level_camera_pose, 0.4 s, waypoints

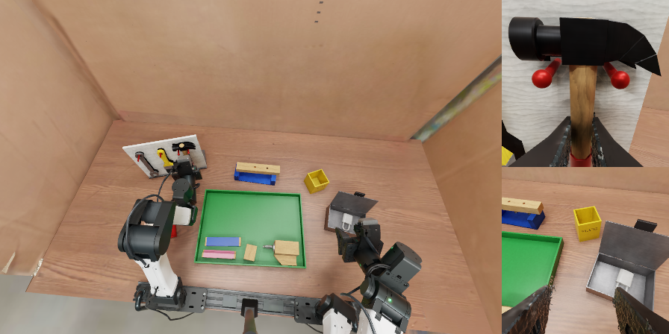R 309 675 148, -7 58 81, 100 0 8, 52. L -252 734 447, -18 0 98, 98 1 18, 18. Camera 881, 1 87 48, 100 -1 0
R577669287493558581600500508052 L437683362482500598598501518018

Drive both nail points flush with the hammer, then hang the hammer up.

R577669287494557582600499508053 L437685362483502598599500517000
